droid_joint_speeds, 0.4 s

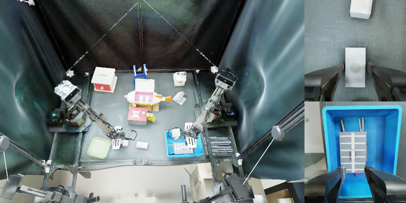R joints 52 -9 28 -9 65 56, -235 -255 138, 2 16 -99, 100 0 2, 29. L joints -35 10 35 18 32 -48, -184 148 17, 0 -30 -95, -100 4 -1, 44. Camera -690 -14 1340, 53 -3 -85, -4 -100 1

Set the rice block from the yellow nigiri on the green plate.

[0.00, 0.00, 0.00, 0.00, 0.00, 0.00, 0.51, 0.00, -0.09, -0.05, -0.07, 0.14, 0.08, 0.58]
